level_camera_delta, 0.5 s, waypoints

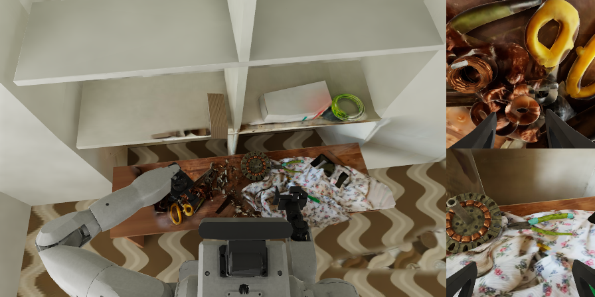R 285 1220 404, -3 40 92, 100 4 1, 89. L -168 1281 407, 2 100 -3, -74 0 -67, 45. Camera 1335, 1 90 44, 100 -1 0

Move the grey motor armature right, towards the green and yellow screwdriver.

R485488512492476479500 L460453487501499500501
